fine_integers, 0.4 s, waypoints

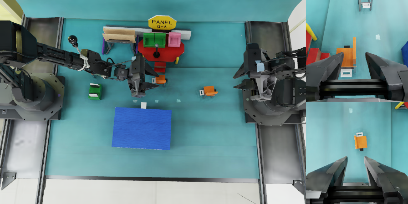R 16 -270 220, 2 48 -88, 100 -1 1, 27. L 63 -11 82, 1 -86 -50, -100 -1 1, 36. Camera -205 1 869, 22 0 -97, 2 -100 0
1616,-26972,22047,-19563,-19365,-5116,2698,6289,-1052,8169,15955,-15747,9118,3592

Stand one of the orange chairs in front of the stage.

1631,-26981,22040,-19562,-19354,-5114,2746,6262,-1076,8115,15954,-15747,9115,0
